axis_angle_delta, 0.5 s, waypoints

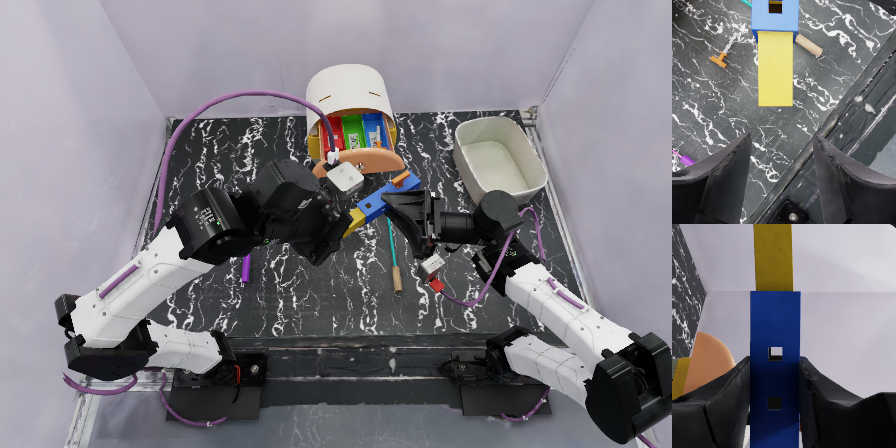R 230 -52 313, 9 100 3, -3 -2 100, 32. L 160 54 336, 45 -58 -68, -79 -61 0, 48. Camera -178 25 951, 50 2 -86, 0 -100 -3

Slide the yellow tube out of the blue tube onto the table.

right position: 0.0 0.0 0.0; rotation: 0.29 -0.87 -0.41 0.1; gripper: 0.0
left position: 3.1 -3.1 -1.7; rotation: 0.13 -0.96 -0.26 2.1; gripper: 4.8
